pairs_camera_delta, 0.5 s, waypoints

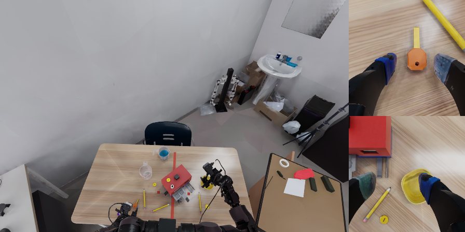R 194 384 1037, -40 14 91, 78 -46 41, 51. L -273 609 1087, 30 -17 94, 93 29 -24, 45. Camera 1238, 1 -67 -74

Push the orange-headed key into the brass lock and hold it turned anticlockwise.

R: position x=+0 y=+0 z=+0 grip=-1 | L: position x=+4 y=+2 z=+10 rotation rx=+0.8 ry=+0.1 rz=-1.0 grip=-45
